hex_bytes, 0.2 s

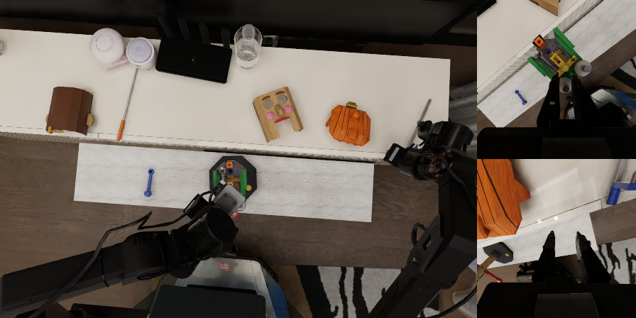R 413 797 46, -8 97 22, 87 18 -47, 25. L -34 641 -62, 34 85 41, 75 2 -66, 17. Camera 870, -1 100 5, 100 1 0

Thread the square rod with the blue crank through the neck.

87C8E584775C857797BB7800800800800800800D4C
